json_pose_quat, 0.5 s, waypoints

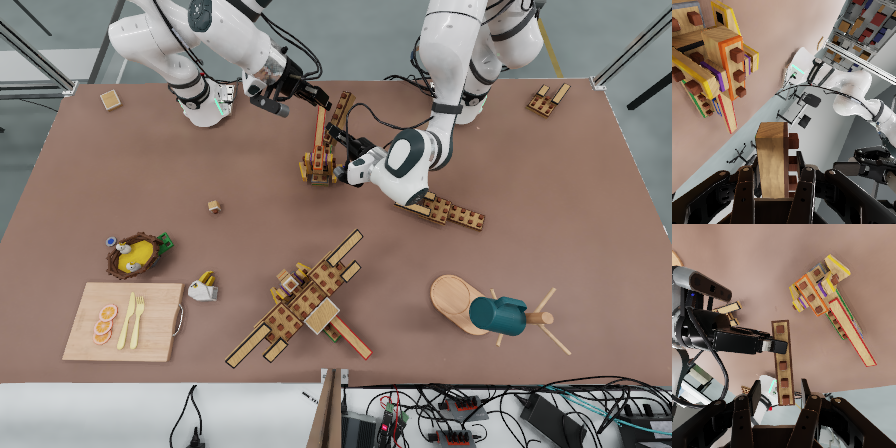R 249 -23 336, -17 56 -81, -62 -70 -35, 54. L 264 10 247, -78 -59 -22, 20 -56 81, 44. Camera 827 28 939, -34 -2 -94, 0 100 -2
{"right": {"position": [0.249, -0.023, 0.336], "rotation": [0.250, -0.904, 0.296, 0.178], "gripper": 0.054}, "left": {"position": [0.264, 0.010, 0.247], "rotation": [0.454, 0.771, -0.126, -0.429], "gripper": 0.044}}

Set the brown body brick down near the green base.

{"right": {"rotation": [0.251, -0.904, 0.297, 0.179], "gripper": 0.053}, "left": {"position": [0.263, 0.007, 0.266], "rotation": [0.449, 0.765, -0.140, -0.440], "gripper": 0.004}}
